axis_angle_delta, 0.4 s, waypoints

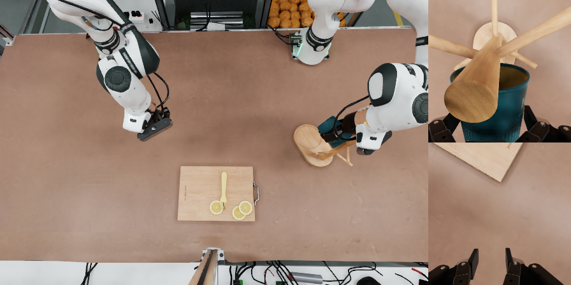R 503 -204 199, -3 6 -100, 50 -86 -7, 42. L 523 460 215, -23 -18 -96, 61 -79 0, 89. Camera 872 46 1050, -34 -3 -94, -1 100 -3

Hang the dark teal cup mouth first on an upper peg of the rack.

right position: 0.0 0.0 0.0; gripper: 4.2
left position: -0.6 -0.3 4.0; gripper: 8.9
